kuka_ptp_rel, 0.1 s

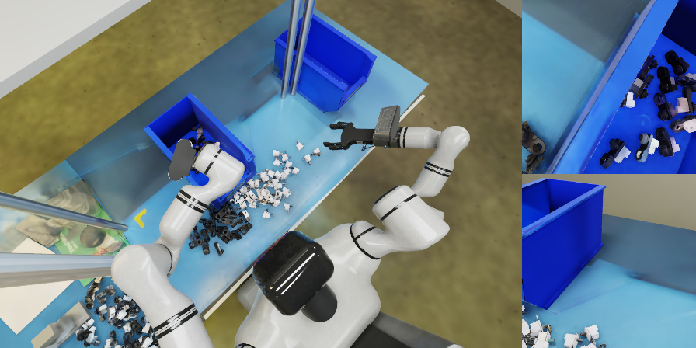R joints -17 103 -22 -100 -91 -108 118, 248 -407 162, 76 34 -56, 42 -91 1, 62. L joints -100 -98 126 62 111 86 -286, 418 -66 160, 36 -12 -93, 47 -83 28, 44. Camera 122 27 907, 24 -22 -95, -68 -73 0

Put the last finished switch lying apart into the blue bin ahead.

L: PTP_REL {A1 -0.80, A2 3.09, A3 -0.59, A4 3.53, A5 -3.58, A6 2.86, A7 -5.19}
L: GRIP(54.0)
